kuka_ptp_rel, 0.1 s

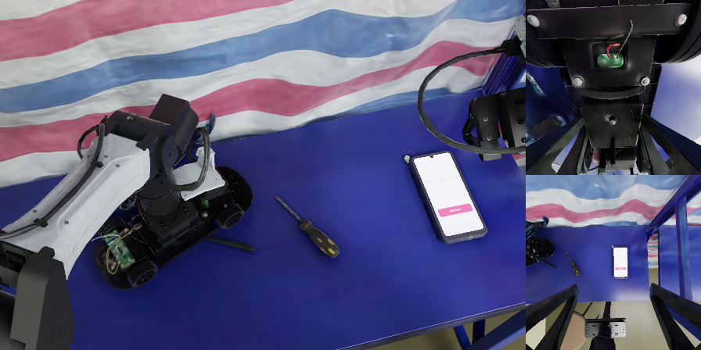R joints -14 76 98 -84 -6 -11, 273 -357 308, 48 0 -88, -1 -100 0, 98. L joints -33 128 108 -69 0 34, 366 73 52, 1 0 -100, -92 -39 -1, 62. Camera -22 10 833, 49 -11 -86, -23 -97 0

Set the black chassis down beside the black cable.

L: PTP_REL {A1 0.12, A2 -0.06, A3 -0.78, A4 0.75, A5 0.15, A6 -0.05}
L: GRIP(21.1)
